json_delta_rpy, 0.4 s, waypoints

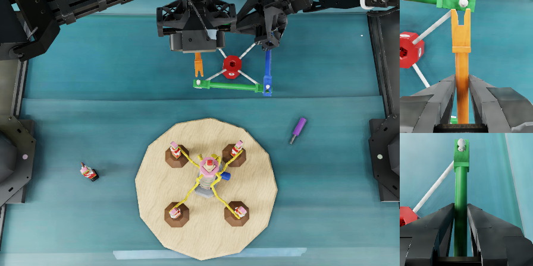R 297 -74 79, 6 77 -64, 100 -8 0, 11. L 224 12 112, -19 0 -98, -6 100 1, 10. Camera -160 12 775, 28 -1 -96, 0 -100 1

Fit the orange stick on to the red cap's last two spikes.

{"right": {"position": {"x": 0.1, "y": 0.0, "z": -0.1}, "rotation": {"roll": -0.1, "pitch": 0.0, "yaw": 0.0}, "grip": 0.03}, "left": {"position": {"x": 0.8, "y": 0.5, "z": -1.1}, "rotation": {"roll": -0.2, "pitch": -0.3, "yaw": -0.3}, "grip": 0.00}}
